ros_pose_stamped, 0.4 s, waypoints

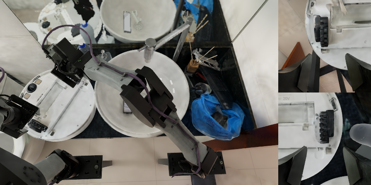R 375 261 154, 33 59 -74, 87 -49 0, 71. L 169 401 167, 19 28 -94, 87 -49 3, 68. Camera 20 0 811, 37 -3 -93, -3 -100 2
right_pose: {position: {x: 0.3748, y: 0.2612, z: 0.1539}, orientation: {x: -0.805, y: -0.468, z: -0.313, w: 0.184}}
right_gripper: {position: 0.0706}
left_pose: {position: {x: 0.1691, y: 0.4013, z: 0.1670}, orientation: {x: -0.849, y: -0.499, z: -0.157, w: 0.073}}
left_gripper: {position: 0.0677}

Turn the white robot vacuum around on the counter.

right_pose: {position: {x: 0.3840, y: 0.2698, z: 0.1496}, orientation: {x: -0.797, y: -0.472, z: -0.322, w: 0.196}}
right_gripper: {position: 0.0700}
left_pose: {position: {x: 0.1597, y: 0.4074, z: 0.1618}, orientation: {x: -0.847, y: -0.500, z: -0.156, w: 0.093}}
left_gripper: {position: 0.0684}
